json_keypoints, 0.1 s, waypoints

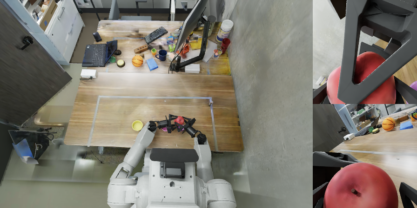R 473 -97 159, 70 71 -9, 61 -66 -44, 89. L 470 -88 154, 22 -98 1, -62 -15 -77, 71. Camera 74 52 1414, 39 2 -92, 3 -100 -1
{"right": {"points": [389.4, -182.0, 170.1, 440.1, -61.0, 183.2, 506.8, -133.0, 135.3]}, "left": {"points": [443.7, 29.5, 152.8, 441.5, -94.3, 118.9, 498.3, -81.0, 188.6]}}

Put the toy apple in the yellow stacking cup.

{"right": {"points": [360.2, -208.7, 175.7, 411.8, -88.0, 188.4, 477.7, -160.7, 139.8]}, "left": {"points": [443.6, 29.6, 152.8, 444.3, -93.5, 122.6, 495.6, -81.4, 184.9]}}
